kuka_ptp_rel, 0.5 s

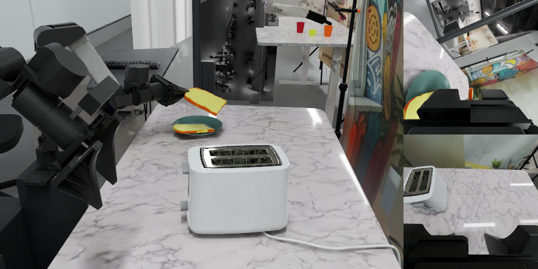R joints 0 73 71 -42 0 1, 333 -219 212, 71 0 -70, -1 -100 -1, 74. L joints 33 96 35 58 -24 -72, 372 500 159, 54 84 -6, 31 -14 94, 9. Camera 557 -775 561, -9 91 -40, 99 10 0

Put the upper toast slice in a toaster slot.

L: PTP_REL {A1 -8.81, A2 -7.07, A3 2.17, A4 -9.21, A5 -4.02, A6 6.96}
L: GRIP(0.0)
